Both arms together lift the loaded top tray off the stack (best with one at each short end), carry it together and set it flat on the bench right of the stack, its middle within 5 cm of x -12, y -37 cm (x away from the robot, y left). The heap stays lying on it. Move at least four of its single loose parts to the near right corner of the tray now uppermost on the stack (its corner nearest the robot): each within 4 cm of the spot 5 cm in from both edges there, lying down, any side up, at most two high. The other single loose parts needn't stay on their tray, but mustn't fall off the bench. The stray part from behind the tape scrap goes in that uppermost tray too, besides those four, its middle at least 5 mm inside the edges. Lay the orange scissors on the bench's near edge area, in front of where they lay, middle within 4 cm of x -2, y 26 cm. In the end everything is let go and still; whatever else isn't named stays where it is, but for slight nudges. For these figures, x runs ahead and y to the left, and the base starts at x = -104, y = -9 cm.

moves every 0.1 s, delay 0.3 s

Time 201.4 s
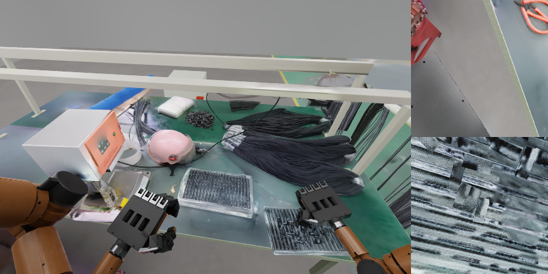C539 R609695356508599514458516411012e669615287 L468659325537592516484489598041e381621311 E500539

R493499500500483499500
R493499500501483499500
R492499500501483500500
R492500500500483500500
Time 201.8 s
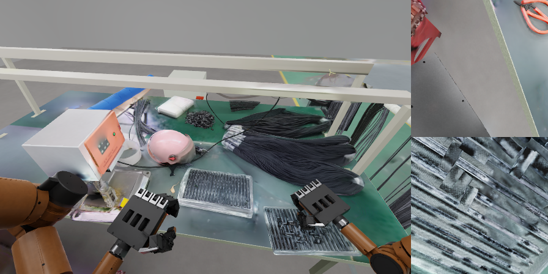C539 R604695355504599515483515403012e673608292 L468659325537592516484489598041e381621311 E500539

R492499500501483499500
R492499500501483499500
R492499500501483499500
R492499501501483499500
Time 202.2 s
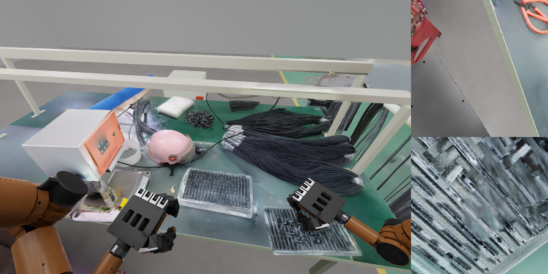C539 R600695354499599515510515402012e674603299 L468659325537592516484489598041e381621311 E500539

R495500501501491500500
R499500502
R500499500500500500518
R500498500500500500518
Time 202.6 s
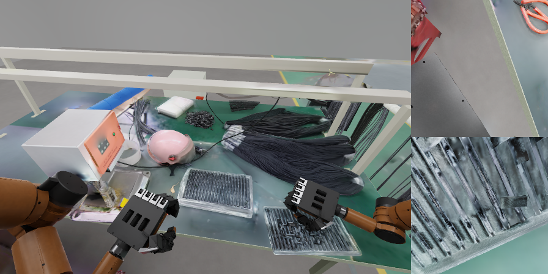C539 R596695354496599515534516407012e672600305 L468659325537592516484489598041e381621311 E500539

R500493500
R500488500
R501482501500508500510
R501478501500517500510
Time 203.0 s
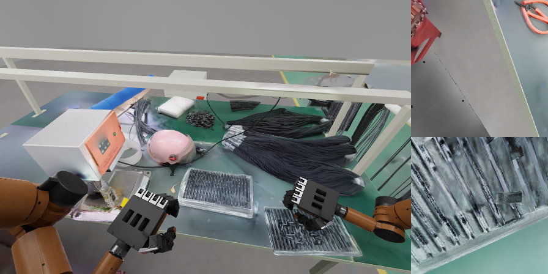C539 R596694354496599516535516408030e673599305 L468659325537592516484489598041e381621311 E500539

R501487498499518501500
R500496497498517501500
R499498497499518501500
R499497498499518502500
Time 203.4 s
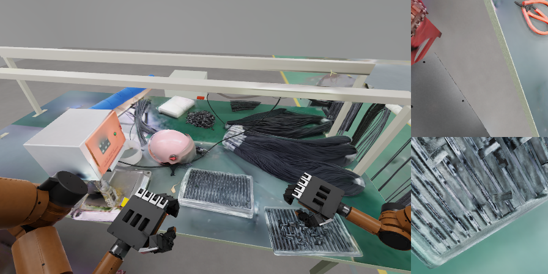C539 R597687355499599517519517403041e677596301 L468659325537592516484489598041e381621311 E500539

R498498497499517502500
R498498498499518501500
R498498498499518502500
R497497498499517502500
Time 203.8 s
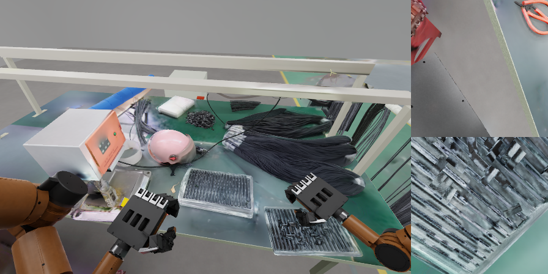C539 R597685355503599516494516402041e677602296 L468659325537592516484489598041e381621311 E500539

R498497498499518501500
R498497498500518501500
R497498498500517502500
R497497499499518502500
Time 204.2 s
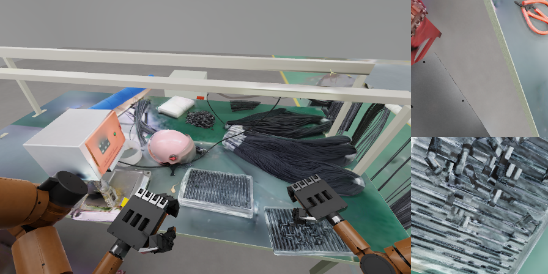C539 R598684355507599515463516408041e670613290 L468659325537592516484489598041e381621311 E500539

R497497499499518501500
R497497500500517502500
R498496500500517501500
R498496500500518501500
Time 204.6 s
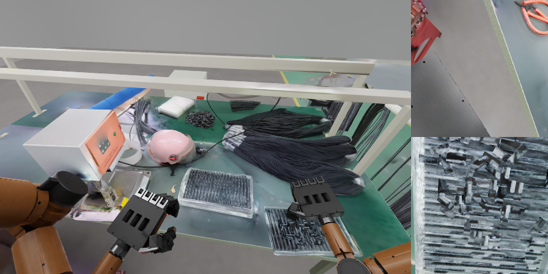C539 R598682354510599512439515423041e657624285 L468659325537592516484489598041e381621311 E500539

R497497500500518502500
R497496500500518501500
R498496501500518501500
R498496501500517501500
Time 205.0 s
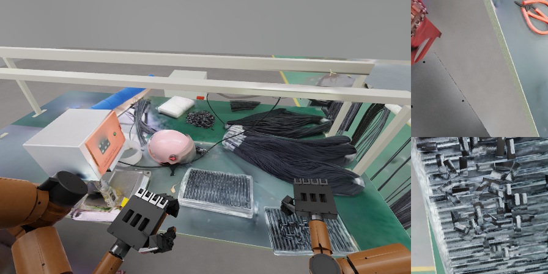C539 R598681355512599509419515443041e641631283 L468659325537592516484489598041e381621311 E500539

R498497500500509500500
R497499500
hold
hold
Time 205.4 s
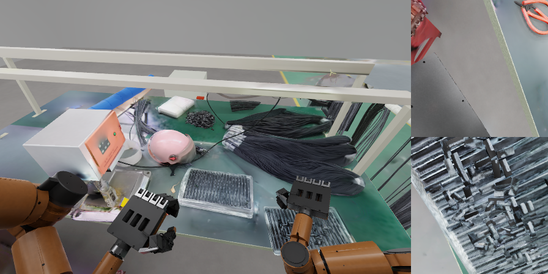C539 R598679355513599506407514465041e626634284 L468659325537592516484489598041e381621311 E500539

hold
R501504499500502501500e497500500
R504513497499507501500e487500500
R507520495498512500500e476500499
R509522492499515500500e470499499
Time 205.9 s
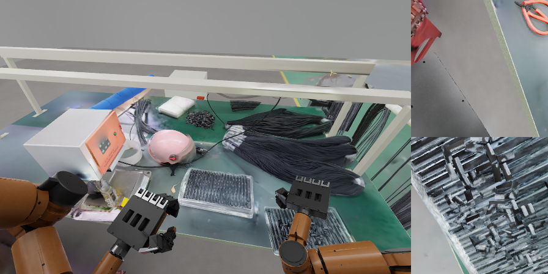C539 R598680355513599506407514466041e624634284 L468659325537592516484489598041e381621311 E500539

R510519489500516500500e470498499
R509512489501513499500e474497498
R506506493501508499500e484498498
R502502497e493499500
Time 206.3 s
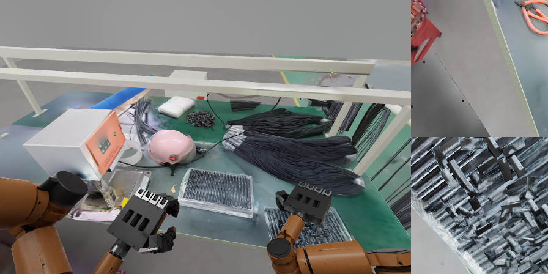C539 R602689352513599502402513485041e615634284 L468659325537592516484489598041e381621311 E500539

hold
hold
hold
hold
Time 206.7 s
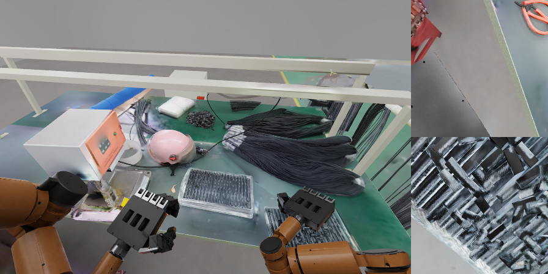C539 R604691349514599501401514496041e609633283 L468659325537592516484489598041e381621311 E500539

R500502500
R500504500
R500504500
R500503500
R499503499
R499503499
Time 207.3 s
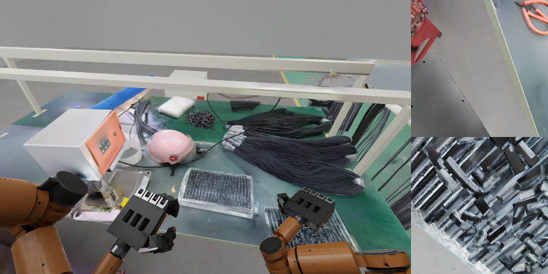C539 R604692349514599502401514496041e608633283 L468659325537592516484489598041e381621311 E500539

R500502500
R501501500
R502500500
R503500500
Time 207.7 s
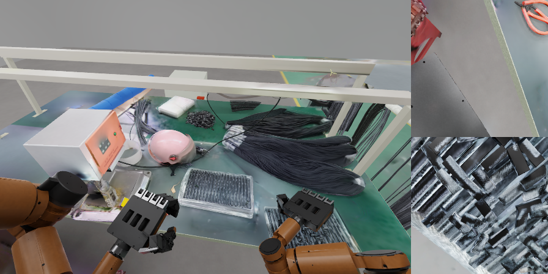C539 R604693349514599502401514496041e607633283 L468659325537592516484489598041e381621311 E500539

R503501500
R502501500
R502500500
R503500500
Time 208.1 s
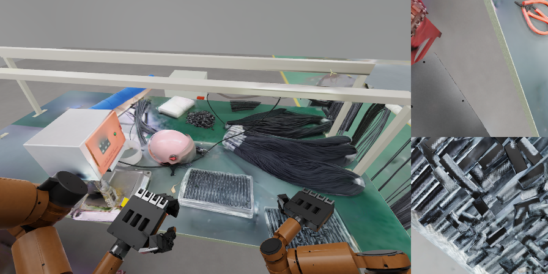C539 R604694349514599502401514496041e608633283 L468659325537592516484489598041e381621311 E500539

R502501500
hold
R501501500e501499505
R501502500500500500495e501499505
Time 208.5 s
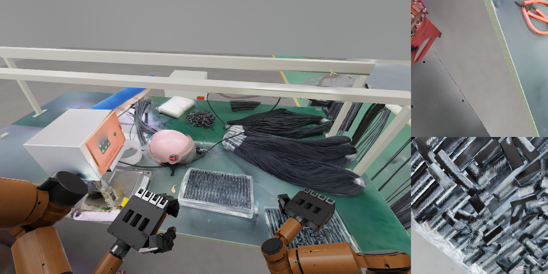C539 R605694349514599502401514495040e609633283 L468659325537592516484489598041e381621311 E500539

R501502500500500499495
R500502500500500499495
R500501500500500500495
R500501500500500500495
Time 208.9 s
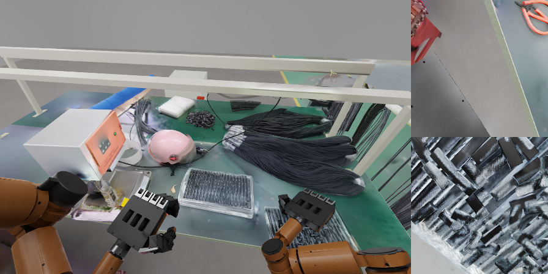C539 R606694349514599502401514496036e609633284 L468659325537592516484489598041e381621311 E500539

R500500499500500500495
R500500499500500500495
hold
hold
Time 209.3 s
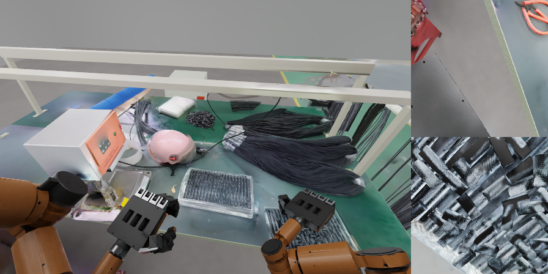C539 R606695349514599502401514496027e608633284 L468659325537592516484489598041e381621311 E500539

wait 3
R500497500
R500495500499500501500
R500492500
R500489500
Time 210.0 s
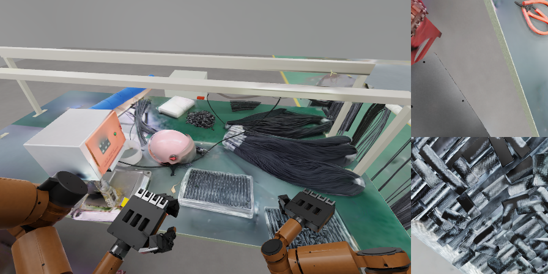C539 R606694349514599502401514496023e609633284 L468659325537592516484489598041e381621311 E500539

R496483505500492500500
R492476510500484500500
R494483510501482500500
R494491509501482500500
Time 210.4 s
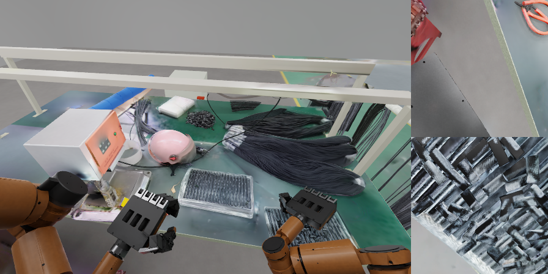C539 R605690350513599501401513493023e613633285 L468659325537592516484489598041e381621311 E500539

R497495505500489500500
R500498502500496500500e509502491
R499499501500497500500e504503489
R499500500
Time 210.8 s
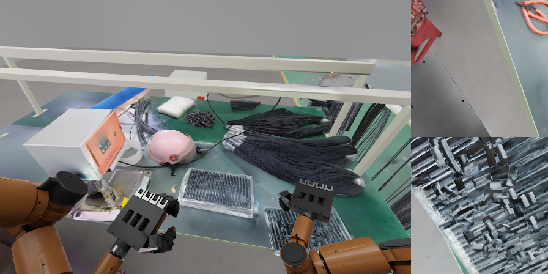C539 R602683354513599505406514468023e627633288 L468659325537592516484489598041e381621311 E500539

R499499502500498500500
R499499502500497500500
R499499501500497500500
R499499501e504502493
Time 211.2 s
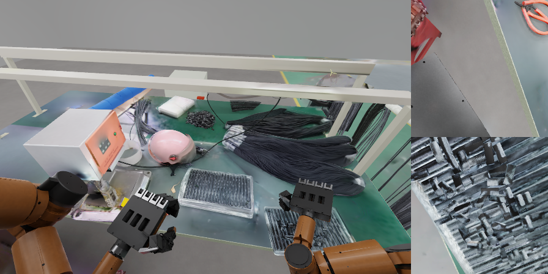C539 R601683354512599505408514464023e629633286 L468659325537592516484489598041e381621311 E500539

R499499501500498500500e503502492
R499500500500497500500
R499499501
R499499501500498500500
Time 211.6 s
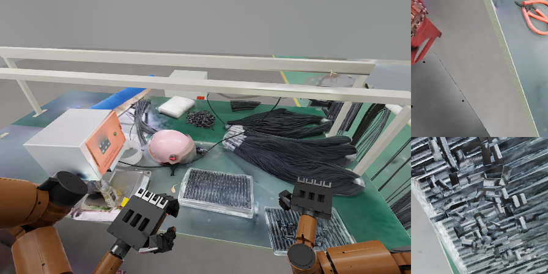C539 R601682355512599506409514460023e631633285 L468659325537592516484489598041e381621311 E500539

R499499502500497501500
R499499501
R500500500
hold
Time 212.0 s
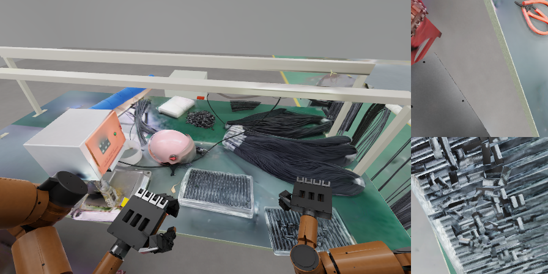C539 R600682356512599506411513457023e633633285 L468659325537592516484489598041e381621311 E500539

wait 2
R494499501
R488499501
R490499501
R490499501500496500500
R487499501500493500500
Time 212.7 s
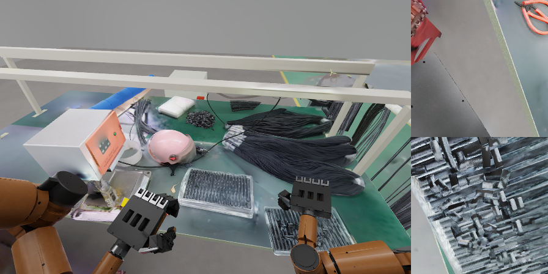C539 R599682356512599506411513456023e633633285 L468659325537592516484489598041e381621311 E500539

R487498501500493499500
R491499501500495499500
R491499502501496500500
R488498502500496500500
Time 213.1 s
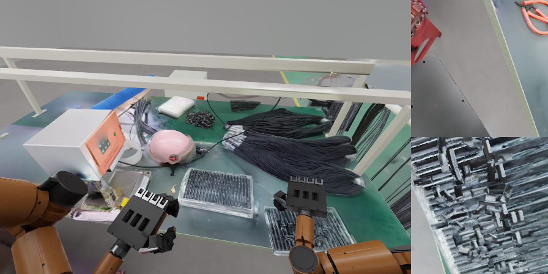C539 R594681357511599507414513451023e631633286 L468659325537592516484489598041e381621311 E500539

R487498501500496500500
R486499501500496501500
R486499501500496500500
R488498502500496500500
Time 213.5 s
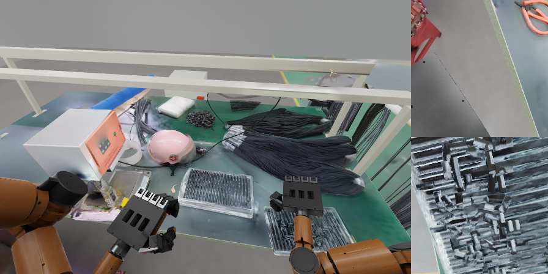C539 R589681357512599508418514445023e631633287 L468659325537592516484489598041e381621311 E500539

R488499502500496500500
R487499501500496500500
R487498501500496500500
R487498502501496500500
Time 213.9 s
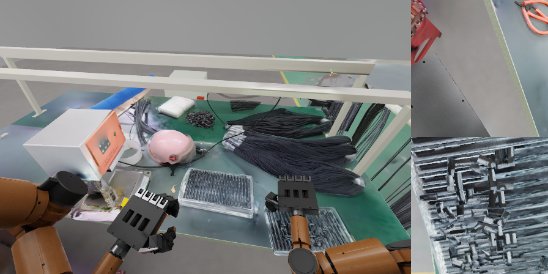C539 R582680358510599509422514439023e630632288 L468659325537592516484489598041e381621311 E500539

R486498502500495500500
R488499501500496500500
R489499501500497500500
R487499501500496500500
